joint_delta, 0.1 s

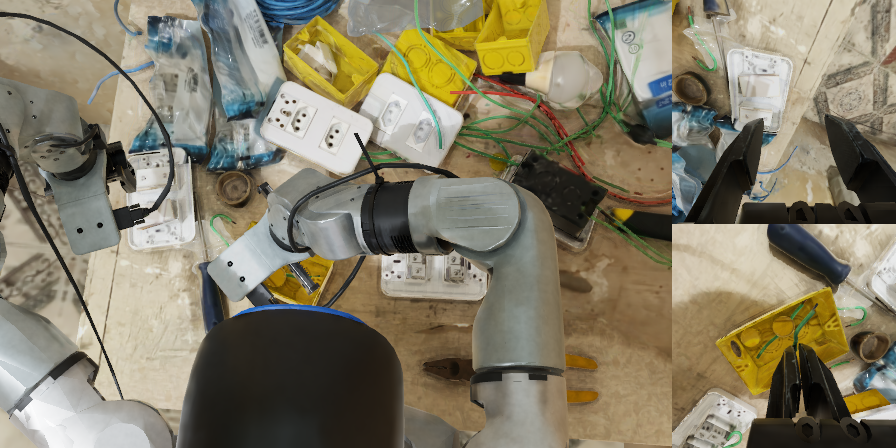R joints -98 -16 100 4 34 29 41, 232 67 57, -4 22 -97, 72 69 13, 2. L joints -100 70 -116 35 17 -66 -41, 280 260 93, -1 0 -100, -35 94 0, 50. Camera 17 -15 883, 30 2 -95, 7 -100 0

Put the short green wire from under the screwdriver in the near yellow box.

R520516513524484487488498 L500500500500500500500499
